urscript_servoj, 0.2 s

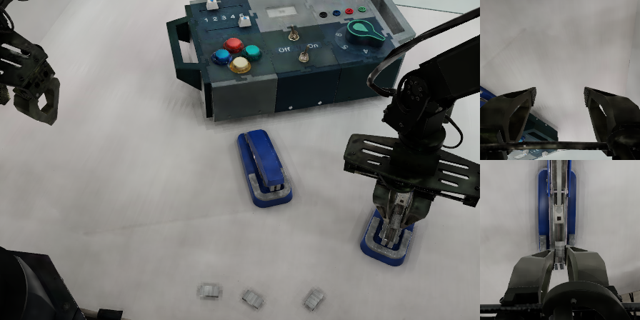R joints 35 14 42 -1 41 56, 218 -129 49, -9 -9 -99, -33 -94 12, 11. L joints 15 -17 50 -8 47 40, 253 338 163, 18 -5 -98, 33 94 2, 68. Camera -104 37 567, 60 7 -80, 11 -99 0
servoj([0.6122, 0.2375, 0.7266, -0.0201, 0.7214, 0.9727]) # right
rq_move(214) # right
servoj([0.2653, -0.2887, 0.8734, -0.1453, 0.8289, 0.6907]) # left
rq_move(0) # left

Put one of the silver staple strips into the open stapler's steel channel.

servoj([0.6193, 0.2489, 0.7201, -0.0192, 0.7300, 0.9798]) # right
rq_move(233) # right
